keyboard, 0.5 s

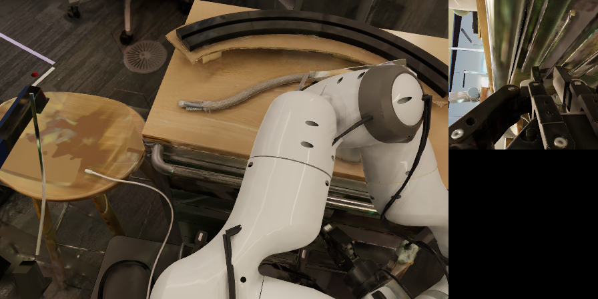R 204 871 347, -51 6 86, 12 99 0, 19. Camera 794, 0 85 52, 100 0 0

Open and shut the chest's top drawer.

> d6 f19 w24 e7 j3 x1
